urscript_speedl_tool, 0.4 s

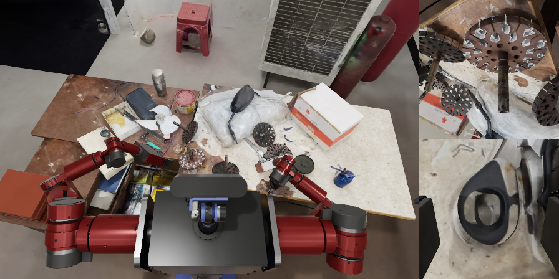R 307 1196 575, -15 91 38, 93 0 37, 54. L -198 1083 545, 64 75 13, -62 42 67, 77. Camera 1255, 1 85 52, 100 -1 0

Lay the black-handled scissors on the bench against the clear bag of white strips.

speedl(in_tool([0.000, 0.001, 0.043, 0.00, 0.00, 0.00]), a=5) # right
rq_move(79) # right
speedl(in_tool([0.000, 0.000, 0.000, 0.00, 0.00, 0.00]), a=5) # left
rq_move(0) # left
